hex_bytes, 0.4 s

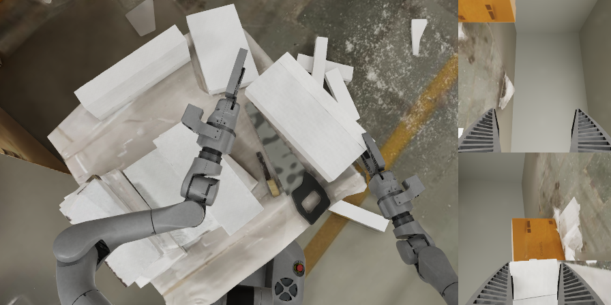R 407 1282 241, -31 25 92, 8 97 -23, 69. L 34 1044 403, 31 -1 95, 0 -100 -1, 113. Camera 1442, 0 99 16, 100 0 0

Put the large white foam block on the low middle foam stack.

63D6DA7CE81E7D67EDC428008008008008008000D7
